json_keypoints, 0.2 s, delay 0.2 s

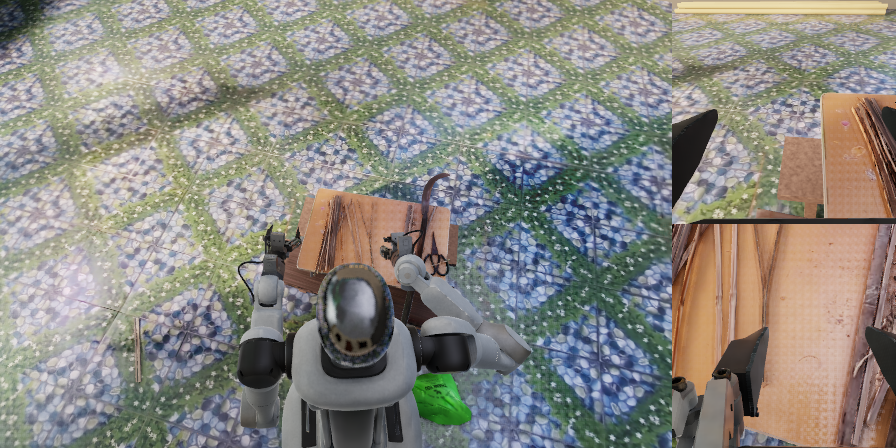R 454 -184 163, 64 4 -76, 1 -100 -4, 60. L 539 212 210, 96 -14 -25, -15 -99 -1, 98. Camera -176 27 1479, 49 0 -87, -5 -100 -2
{"right": {"points": [376.4, -188.3, 255.2, 453.3, -143.8, 165.1, 454.1, -224.1, 161.9]}, "left": {"points": [424.1, 229.3, 239.9, 529.8, 153.5, 208.7, 547.9, 270.5, 210.4]}}

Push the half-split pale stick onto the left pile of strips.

{"right": {"points": [435.1, -166.0, 242.7, 483.4, -140.1, 132.3, 481.0, -196.6, 132.5]}}
